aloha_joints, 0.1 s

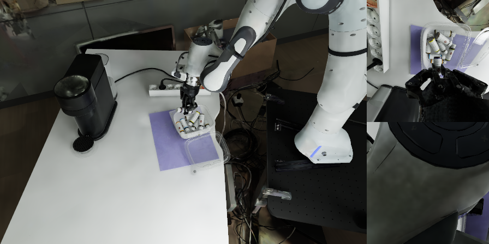R joints -37 24 26 -134 -4 164 -43, 545 -74 109, 17 11 -98, -53 85 1, 23. Camera 410 746 1014, 11 -63 -77, -99 -17 0
[-0.653, 0.414, 0.456, -2.347, -0.069, 2.861, -0.746, 0.26]

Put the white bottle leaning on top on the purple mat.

[-0.448, 0.420, 0.343, -2.270, -0.159, 2.742, -0.554, 0.00]
